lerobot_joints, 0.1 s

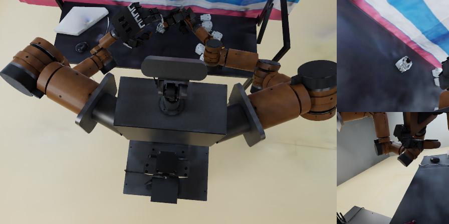R joints 140 -97 24 56 -24 -48 -30, 477 71 183, -44 88 -16, -55 -13 83, 38, tips -95 -74 149, -104 -125 151, -70 -129 147, -37 -90 43, -19 -109 36. L joints -82 -97 106 -88 32 -54 -7, 451 138 207, 47 -52 -71, 69 -28 66, 81, tips -97 68 154, -125 151 152, -101 172 150, -36 90 44, -19 109 34. Camera -296 -2 1281, 27 1 -96, 8 -100 1
{"right_j1.pos": 140.5, "right_j2.pos": -97.1, "right_j3.pos": 24.2, "right_j4.pos": 56.3, "right_j5.pos": -23.8, "right_j6.pos": -47.8, "right_j7.pos": -30.1, "right_grip.pos": 25, "right_thumb_x.pos": -95.1, "right_thumb_y.pos": -74.2, "right_thumb_z.pos": 148.7, "right_index_x.pos": -104.0, "right_index_y.pos": -124.7, "right_index_z.pos": 150.5, "right_middle_x.pos": -69.8, "right_middle_y.pos": -129.0, "right_middle_z.pos": 146.7, "right_ring_x.pos": -36.8, "right_ring_y.pos": -90.1, "right_ring_z.pos": 43.4, "right_little_x.pos": -18.6, "right_little_y.pos": -108.9, "right_little_z.pos": 35.9, "left_j1.pos": -81.6, "left_j2.pos": -97.4, "left_j3.pos": 105.7, "left_j4.pos": -88.3, "left_j5.pos": 32.5, "left_j6.pos": -54.3, "left_j7.pos": -7.0, "left_grip.pos": 54, "left_thumb_x.pos": -96.9, "left_thumb_y.pos": 67.7, "left_thumb_z.pos": 154.4, "left_index_x.pos": -124.8, "left_index_y.pos": 151.3, "left_index_z.pos": 152.5, "left_middle_x.pos": -101.2, "left_middle_y.pos": 171.9, "left_middle_z.pos": 150.4, "left_ring_x.pos": -36.4, "left_ring_y.pos": 90.2, "left_ring_z.pos": 43.6, "left_little_x.pos": -18.9, "left_little_y.pos": 109.5, "left_little_z.pos": 34.0}

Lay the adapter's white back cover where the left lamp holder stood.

{"right_j1.pos": 139.4, "right_j2.pos": -98.5, "right_j3.pos": 26.0, "right_j4.pos": 58.0, "right_j5.pos": -21.6, "right_j6.pos": -50.2, "right_j7.pos": -29.1, "right_grip.pos": 24, "right_thumb_x.pos": -94.8, "right_thumb_y.pos": -74.0, "right_thumb_z.pos": 148.8, "right_index_x.pos": -103.7, "right_index_y.pos": -124.6, "right_index_z.pos": 151.2, "right_middle_x.pos": -70.1, "right_middle_y.pos": -129.4, "right_middle_z.pos": 146.8, "right_ring_x.pos": -37.1, "right_ring_y.pos": -90.2, "right_ring_z.pos": 43.0, "right_little_x.pos": -18.7, "right_little_y.pos": -109.0, "right_little_z.pos": 35.8, "left_j1.pos": -78.1, "left_j2.pos": -103.7, "left_j3.pos": 106.3, "left_j4.pos": -93.6, "left_j5.pos": 32.0, "left_j6.pos": -48.1, "left_j7.pos": -8.1, "left_grip.pos": 59, "left_thumb_x.pos": -96.9, "left_thumb_y.pos": 66.4, "left_thumb_z.pos": 155.4, "left_index_x.pos": -128.9, "left_index_y.pos": 156.0, "left_index_z.pos": 151.6, "left_middle_x.pos": -105.3, "left_middle_y.pos": 176.8, "left_middle_z.pos": 149.6, "left_ring_x.pos": -36.6, "left_ring_y.pos": 90.5, "left_ring_z.pos": 43.3, "left_little_x.pos": -18.9, "left_little_y.pos": 109.6, "left_little_z.pos": 34.1}
